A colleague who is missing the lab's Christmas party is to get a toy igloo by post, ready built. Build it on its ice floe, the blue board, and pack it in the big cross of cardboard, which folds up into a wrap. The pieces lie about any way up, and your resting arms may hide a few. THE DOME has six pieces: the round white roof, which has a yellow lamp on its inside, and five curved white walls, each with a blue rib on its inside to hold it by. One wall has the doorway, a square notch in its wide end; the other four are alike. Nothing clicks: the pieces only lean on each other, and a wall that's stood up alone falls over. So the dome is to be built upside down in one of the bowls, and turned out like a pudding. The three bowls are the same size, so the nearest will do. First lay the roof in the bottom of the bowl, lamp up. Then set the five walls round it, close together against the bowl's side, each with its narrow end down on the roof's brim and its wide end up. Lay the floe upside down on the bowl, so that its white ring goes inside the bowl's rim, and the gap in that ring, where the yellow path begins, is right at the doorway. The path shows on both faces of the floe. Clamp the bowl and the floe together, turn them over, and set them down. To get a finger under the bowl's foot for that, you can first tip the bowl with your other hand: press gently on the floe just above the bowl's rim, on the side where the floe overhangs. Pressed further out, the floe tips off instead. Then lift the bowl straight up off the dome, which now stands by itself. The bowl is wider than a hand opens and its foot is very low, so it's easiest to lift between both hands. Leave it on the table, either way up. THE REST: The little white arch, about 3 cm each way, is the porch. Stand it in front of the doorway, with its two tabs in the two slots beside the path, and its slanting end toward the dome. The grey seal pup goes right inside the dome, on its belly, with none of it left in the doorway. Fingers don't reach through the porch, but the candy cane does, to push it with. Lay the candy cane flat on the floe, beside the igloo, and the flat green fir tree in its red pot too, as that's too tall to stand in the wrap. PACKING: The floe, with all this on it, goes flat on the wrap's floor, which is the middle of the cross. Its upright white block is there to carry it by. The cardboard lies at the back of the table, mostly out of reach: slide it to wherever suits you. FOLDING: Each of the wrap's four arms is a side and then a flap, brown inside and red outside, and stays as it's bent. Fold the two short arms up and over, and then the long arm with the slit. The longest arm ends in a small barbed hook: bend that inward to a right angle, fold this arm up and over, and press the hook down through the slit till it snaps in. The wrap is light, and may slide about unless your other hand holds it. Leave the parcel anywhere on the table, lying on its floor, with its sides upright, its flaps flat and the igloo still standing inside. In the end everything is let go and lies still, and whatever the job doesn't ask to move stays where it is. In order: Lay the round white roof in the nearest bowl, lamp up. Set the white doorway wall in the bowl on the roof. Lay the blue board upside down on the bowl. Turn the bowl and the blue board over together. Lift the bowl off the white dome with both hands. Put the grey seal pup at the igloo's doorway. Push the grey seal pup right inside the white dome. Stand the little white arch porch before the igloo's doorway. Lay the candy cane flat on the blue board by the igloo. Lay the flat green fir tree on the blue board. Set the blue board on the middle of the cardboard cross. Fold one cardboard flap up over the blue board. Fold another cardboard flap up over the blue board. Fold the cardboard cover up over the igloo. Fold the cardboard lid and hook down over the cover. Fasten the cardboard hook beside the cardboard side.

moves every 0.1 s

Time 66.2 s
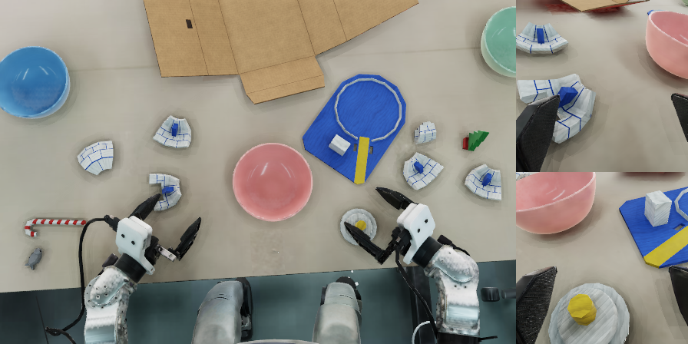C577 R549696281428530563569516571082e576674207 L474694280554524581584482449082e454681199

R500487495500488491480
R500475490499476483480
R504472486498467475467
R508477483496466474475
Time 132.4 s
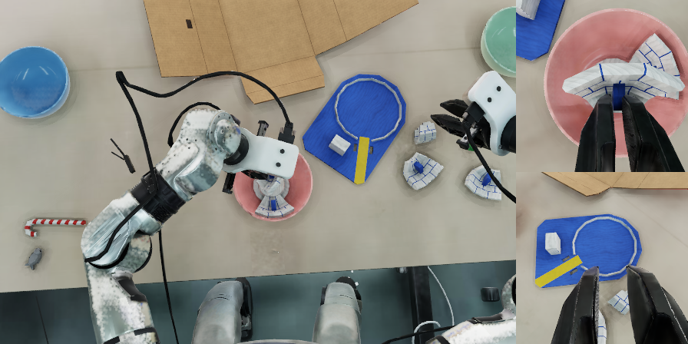C577 R572666313444565550567500574020e583630246 L510684290546588487473500404008e462646262

hold
hold
L508502498500497497493
L517505496499495496493
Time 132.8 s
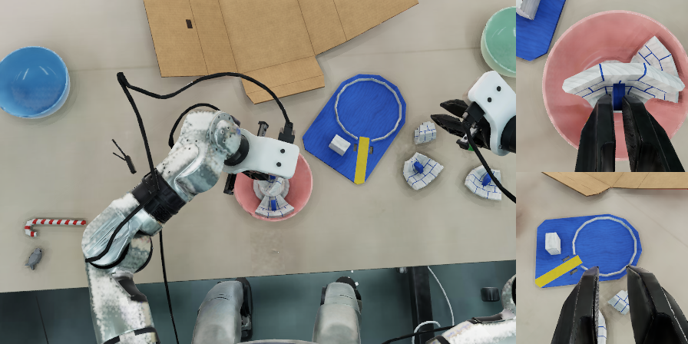C577 R572666313444565550567500574020e583630246 L512685290548587487475499403008e462647261

L522506495500493495493
L522506495500493495493
L520507495500493495493
L521507495500493495493
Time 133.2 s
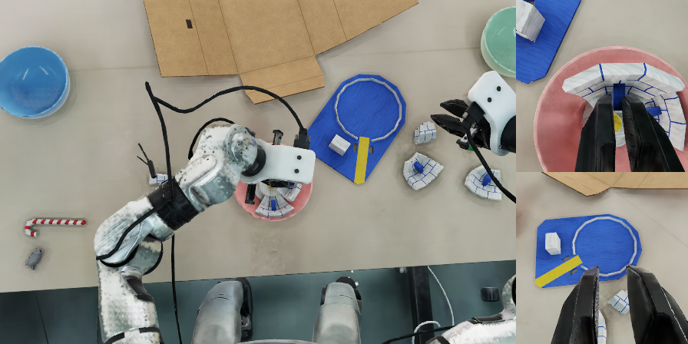C577 R572666313444565550567500574020e583630246 L520688288554584491483500401008e464650261

L515511498500495497493
L508513499501497499493
L503512501
L500511501502501503493
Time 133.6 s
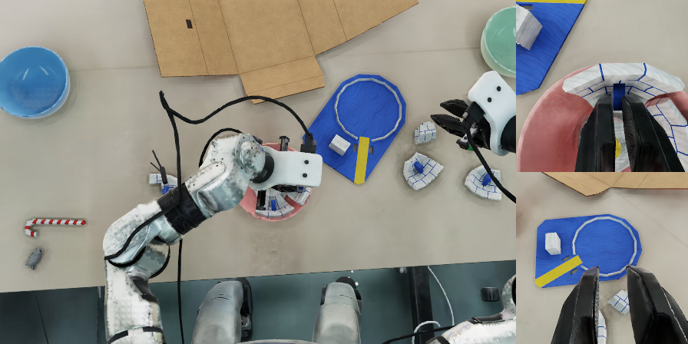C577 R572666313444565550567500574020e583630246 L523691287556583492487499401008e466654261

L499511501502503505493
L497511501502503506493
L498509502503503506493
L499505501503502504493
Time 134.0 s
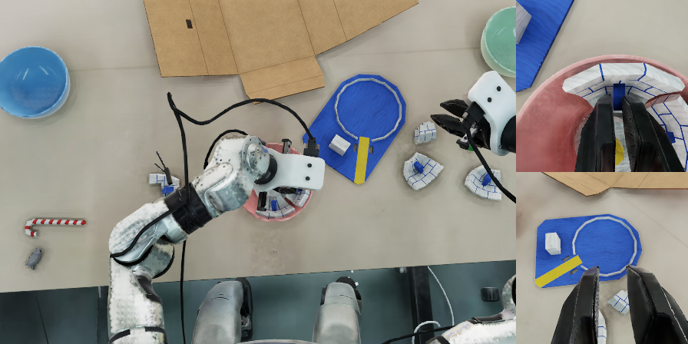C577 R572666313444565550567500574020e583630246 L522695287551586491485499401008e468654261

L497505501503505506493
L495505500504509509493
L496505500503508509493
L497504500502505505493
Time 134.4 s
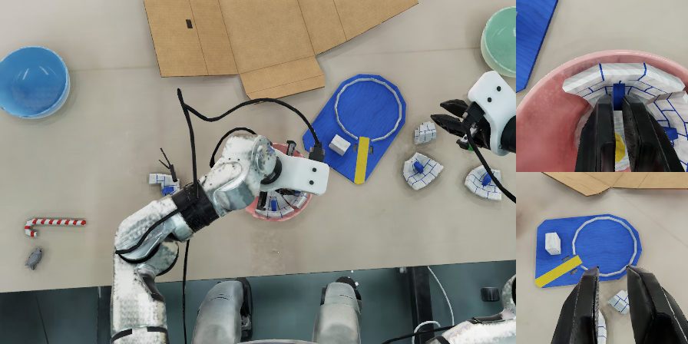C577 R572666313444565550567500574020e583630246 L522696286544589489478499403008e469652262

L498502501502502502493
L499500501502501501514
L498500501502501501513
L498500502501501501509
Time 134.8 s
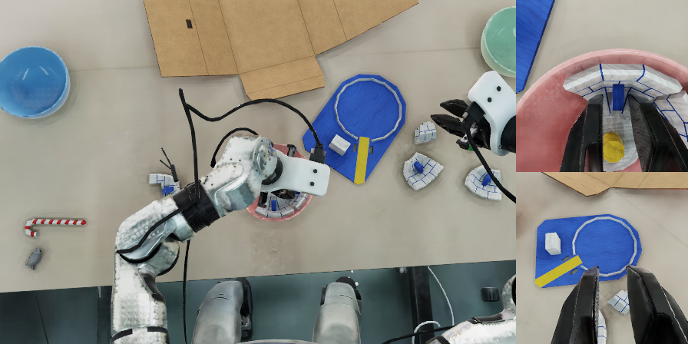C577 R572666313444565550567500574020e583630246 L522697286543589489476500403019e470652262

L498501502
L498501502
hold
hold
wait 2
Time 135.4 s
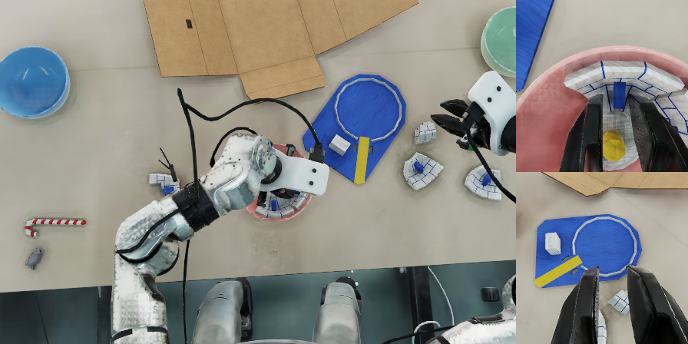C577 R572666313444565550567500574020e583630246 L521697286543590489476499403019e470652262

hold
hold
hold
hold
R507517489500502500500 L497492501
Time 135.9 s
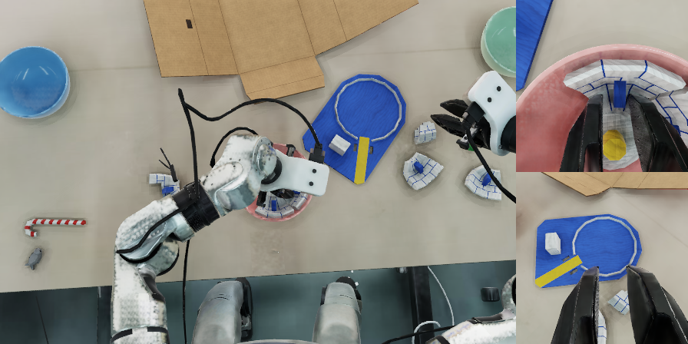C577 R573667312444566551567500574020e584631245 L521697287542590489476500403019e469652262

R514534478500503500500 L495486502
R512542470501504501507 L492476503
R507538470503504502507 L491469502
R506534470503505502505 L483469506498492494500
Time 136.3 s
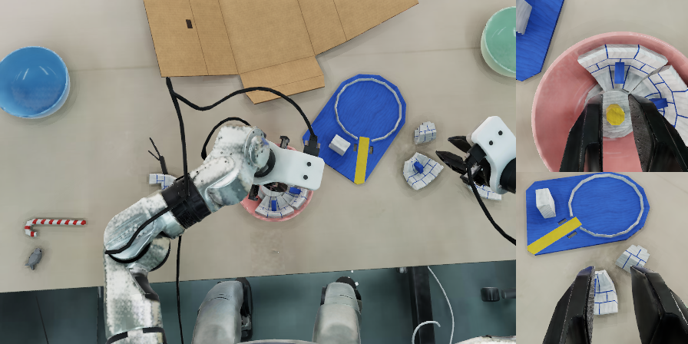C577 R580682301448566554573500569027e588633237 L517688288542590491476502403019e466648262

R505532472503506502500 L476473509496486489500
R504526477503506502500 L462479518496475482500
R504521480503506502500 L453484523495467477500
R503511489502503501500 L444485526498462477500
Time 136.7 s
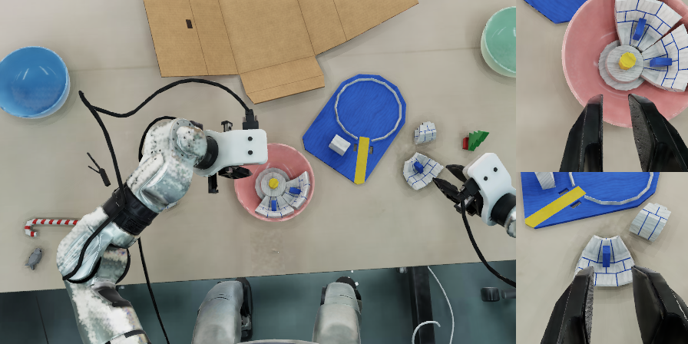C577 R581690294450564559577500564028e590634232 L503684293556583501504499400019e453649257

R502505494 L444482526501463479500
R502503497 L440482525504464483500
R502503497 L438483524505465486500
R502503496 L441484520506469491500
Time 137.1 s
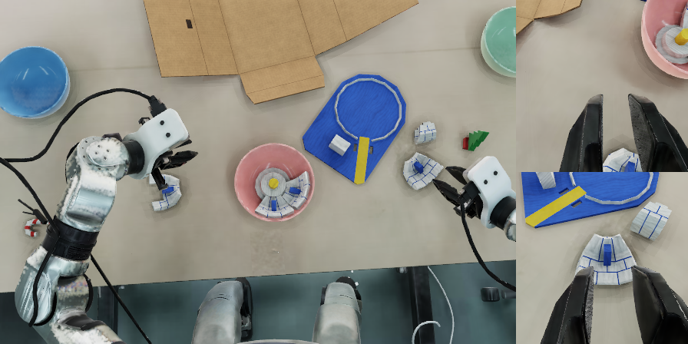C577 R581691294450562560577499564028e590634231 L479679302563569536551498414019e440652245

R502504496 L445485516506472494500
R502504496 L453488512505477496500
R502504496 L460491509504481497500
R502504496 L476494505502488498500
